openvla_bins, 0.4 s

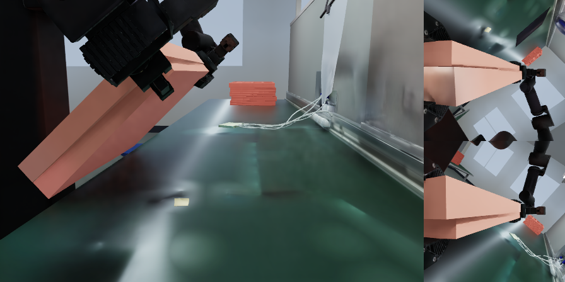R -113 -119 646, -8 -1 100, 65 76 6, 63. L -67 -200 1076, -28 34 -90, -65 -75 -8, 67. Camera 239, 0 -98 -18

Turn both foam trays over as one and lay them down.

143 172 135 128 123 161 64 143 171 135 135 119 159 72
